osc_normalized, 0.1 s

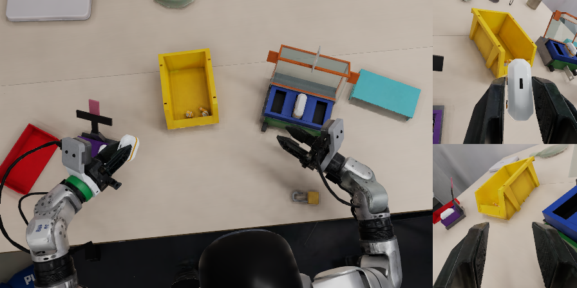R 310 -154 106, 73 67 -11, 55 -67 -49, 37. L 328 176 154, 64 -70 -32, -56 -71 43, 22. Camera 92 33 930, 26 -5 -96, -18 -98 0

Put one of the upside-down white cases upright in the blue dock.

[0.002, 0.014, 0.017, 0.053, -0.015, -0.005, 0.07, -0.001, -0.064, 0.011, -0.059, 0.000, -0.017, 1.00]
